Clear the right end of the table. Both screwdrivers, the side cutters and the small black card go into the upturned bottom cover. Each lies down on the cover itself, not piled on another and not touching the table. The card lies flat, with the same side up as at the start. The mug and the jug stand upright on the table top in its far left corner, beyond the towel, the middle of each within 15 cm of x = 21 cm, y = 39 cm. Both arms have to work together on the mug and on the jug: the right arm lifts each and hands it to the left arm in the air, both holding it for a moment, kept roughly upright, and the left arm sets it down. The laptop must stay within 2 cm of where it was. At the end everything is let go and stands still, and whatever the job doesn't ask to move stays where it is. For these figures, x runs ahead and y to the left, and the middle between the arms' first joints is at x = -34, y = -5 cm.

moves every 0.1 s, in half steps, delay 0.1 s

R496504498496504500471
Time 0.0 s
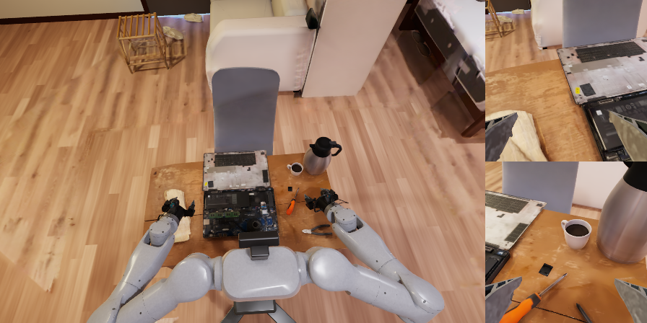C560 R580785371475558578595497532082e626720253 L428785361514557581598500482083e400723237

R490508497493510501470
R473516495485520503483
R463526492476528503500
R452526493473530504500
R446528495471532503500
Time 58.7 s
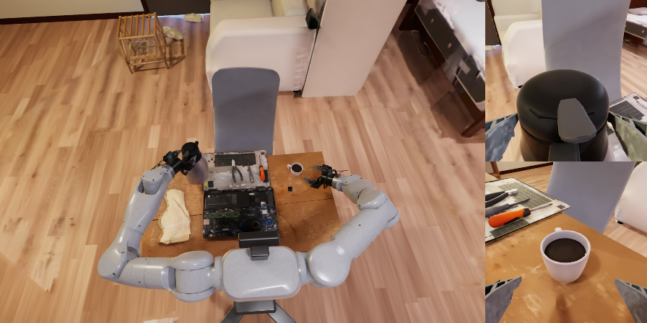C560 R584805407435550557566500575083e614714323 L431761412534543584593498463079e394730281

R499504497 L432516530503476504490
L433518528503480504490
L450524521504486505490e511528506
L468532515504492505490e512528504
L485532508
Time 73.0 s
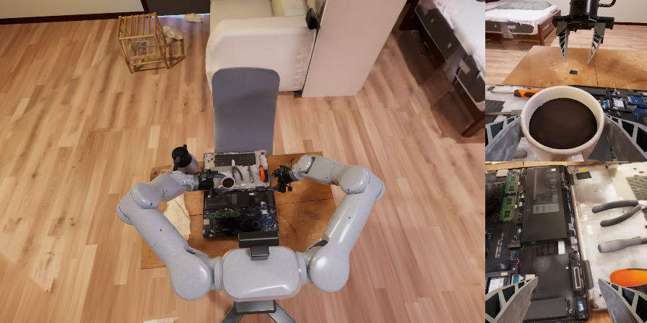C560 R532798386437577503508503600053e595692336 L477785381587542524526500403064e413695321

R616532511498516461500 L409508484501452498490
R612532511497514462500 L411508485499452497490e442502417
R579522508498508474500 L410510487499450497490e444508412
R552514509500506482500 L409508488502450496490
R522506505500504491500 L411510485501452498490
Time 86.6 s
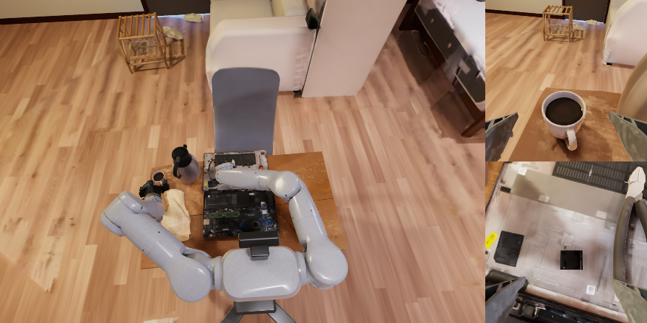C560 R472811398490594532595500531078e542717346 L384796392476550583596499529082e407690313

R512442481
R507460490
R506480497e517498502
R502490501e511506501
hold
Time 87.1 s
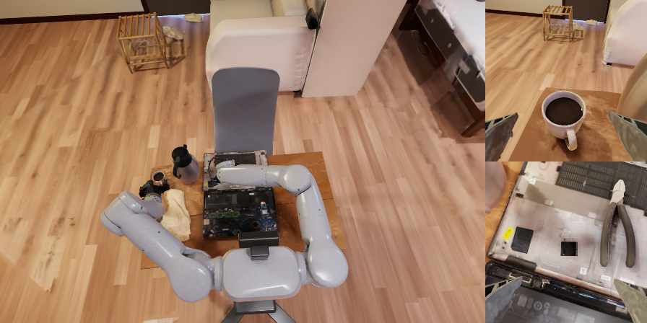C560 R474800394489594533595500532081e549709347 L384796392476550583596499529082e407690313

hold
hold
hold
hold
hold
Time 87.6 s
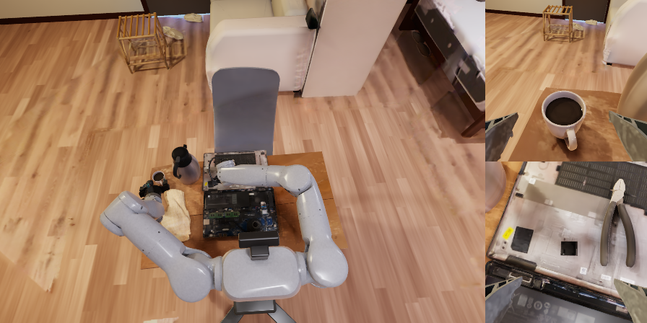C560 R474800394489594533595500532081e549710348 L384796392476550583596499529082e407690313

hold
hold
hold
hold
hold
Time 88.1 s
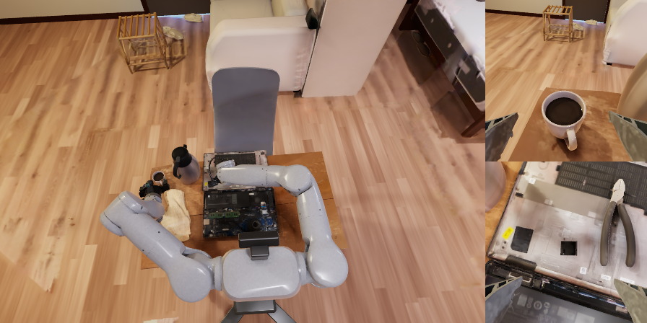C560 R474800394489594533595500532081e549710348 L384796392476550583596499529082e407690313

hold
hold
hold
hold
hold
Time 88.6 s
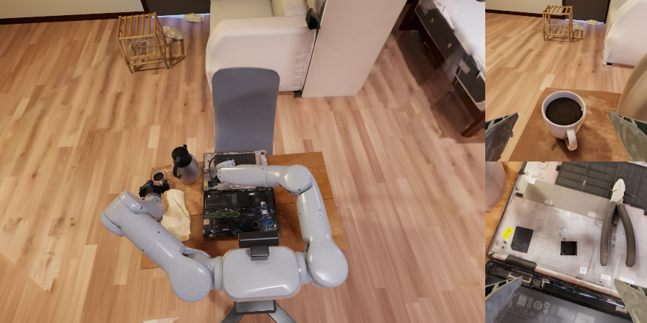C560 R474800394489594533595500532081e549710348 L384796392476550583596499529082e407690313

done
